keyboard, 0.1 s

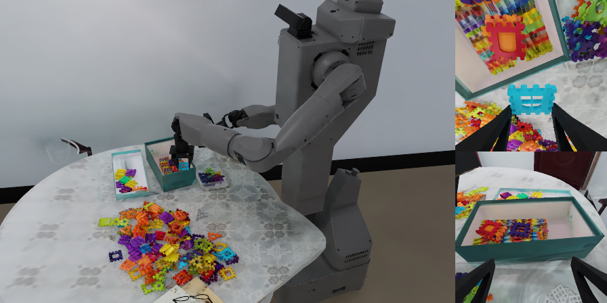R -140 1168 1801, -88 37 -31, -33 0 94, 89. L -192 1173 1600, 2 100 -6, 100 -2 0, 47. Camera 1309, 0 56 83, 100 0 0

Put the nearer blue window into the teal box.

L> a5 f2 w10 x10
